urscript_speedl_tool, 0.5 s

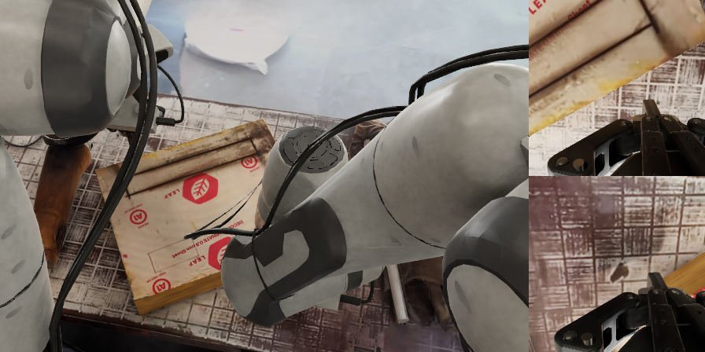R 8 901 424, -12 99 4, -97 -13 20, 0. L -224 901 675, 0 100 -2, -99 0 15, 0. Camera 965, 0 83 55, 100 0 0

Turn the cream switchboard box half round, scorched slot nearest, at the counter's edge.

speedl(in_tool([-0.049, -0.020, 0.004, -0.02, 0.00, 0.00]), a=5) # right
rq_move(255) # right
speedl(in_tool([0.064, -0.009, -0.001, 0.01, 0.00, -0.01]), a=5) # left
rq_move(255) # left
